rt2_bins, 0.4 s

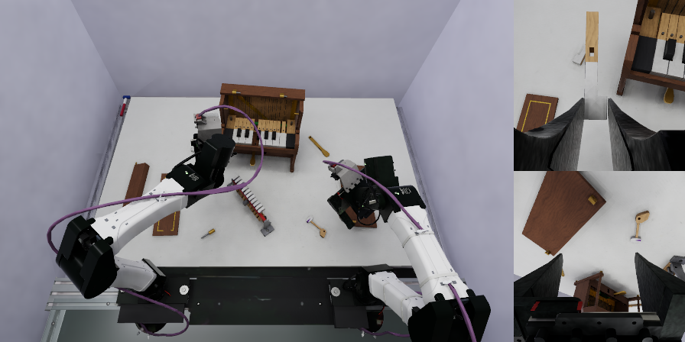R 215 -268 147, 44 21 -87, -64 76 -14, 93. L 359 154 228, 92 19 -36, 18 -98 -6, 21. Camera -159 19 971, 51 -1 -86, 1 -100 1

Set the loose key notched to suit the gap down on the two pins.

0 128 128 128 128 128 128 0 110 100 137 142 122 146 255
